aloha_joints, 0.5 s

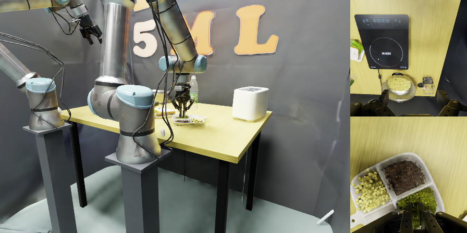R joints 85 -80 126 -136 -90 -19, 456 -209 37, 0 0 -100, -24 97 0, 13. L joints 73 -126 111 -104 -83 -16, 381 361 424, 49 -2 -87, -1 100 -3, 88. Camera -479 -763 311, 81 52 -25, 54 -84 0
[1.269, -2.192, 1.940, -1.815, -1.445, -0.283, 1.00, 1.487, -1.388, 2.197, -2.377, -1.572, -0.324, 0.15]

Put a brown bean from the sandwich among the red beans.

[1.269, -2.192, 1.940, -1.815, -1.445, -0.283, 1.00, 1.510, -1.425, 2.157, -2.302, -1.572, -0.300, 0.15]
